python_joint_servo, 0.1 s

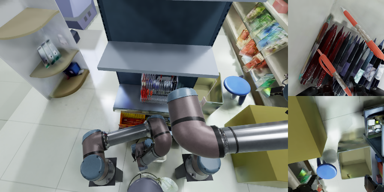R joints 0 -115 102 -89 -65 -63, 243 -661 432, 43 -21 -88, 42 91 -1, 87. L joints 15 6 109 -197 -93 -183, 199 29 -504, -8 13 -99, -95 -32 3, 34. Camera -102 23 998, 57 -1 -82, -4 -100 -2
right.servo_j([-0.009, -2.010, 1.777, -1.560, -1.133, -1.095])
right.gripper.move(0.087)
left.servo_j([0.257, 0.099, 1.910, -3.446, -1.617, -3.191])
left.gripper.move(0.034)

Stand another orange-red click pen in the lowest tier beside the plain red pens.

right.gripper.move(0.088)
left.servo_j([0.254, 0.105, 1.901, -3.443, -1.618, -3.193])
left.gripper.move(0.026)
